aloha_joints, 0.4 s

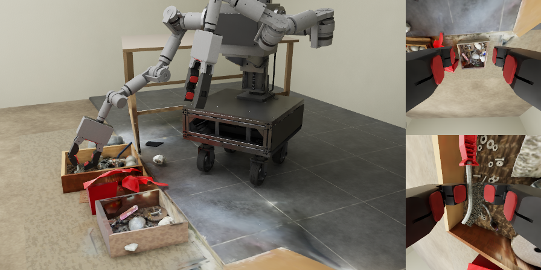R joints 124 -80 108 30 -17 -38 -64, 574 -761 51, 38 -30 -88, -71 51 -48, 12. L joints -166 -115 143 -57 -44 104 151, 596 30 545, 20 -14 -97, 63 78 2, 106. Torso joints 130. Base. Camera 1878 841 949, -81 -48 -34, -51 86 0
[-2.889, -2.013, 2.492, -0.986, -0.770, 1.811, 2.631, 1.00, 2.171, -1.398, 1.881, 0.518, -0.302, -0.670, -1.113, 0.11, 0.130, 0.000, 0.000, 0.000]

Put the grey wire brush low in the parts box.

[-2.889, -2.013, 2.492, -0.986, -0.770, 1.811, 2.631, 1.00, 2.214, -1.383, 1.884, 0.383, -0.341, -0.585, -1.076, 0.03, 0.130, 0.000, 0.000, 0.000]
